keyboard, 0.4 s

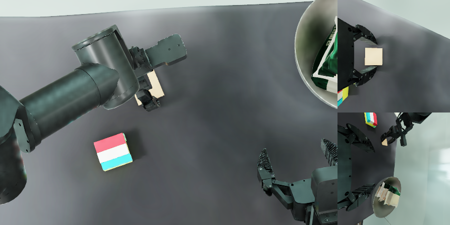R 234 1005 127, -13 58 80, 98 -2 18, 105. L -52 1205 290, 19 98 8, 38 0 -92, 81. Camera 1215, 0 98 18, 100 0 0

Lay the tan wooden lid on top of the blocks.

L> f5
